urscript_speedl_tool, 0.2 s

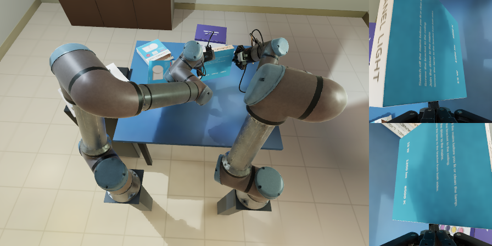R 287 778 848, -42 74 53, -21 -65 73, 0. L 91 778 792, 15 82 55, 24 51 -83, 0. Camera 986, 2 87 49, 100 -2 0

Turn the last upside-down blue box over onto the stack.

speedl(in_tool([0.033, -0.001, -0.012, -0.25, -0.11, 0.07]), a=5) # right
rq_move(254) # right
speedl(in_tool([-0.028, -0.026, -0.012, 0.15, 0.08, 0.19]), a=5) # left
rq_move(255) # left
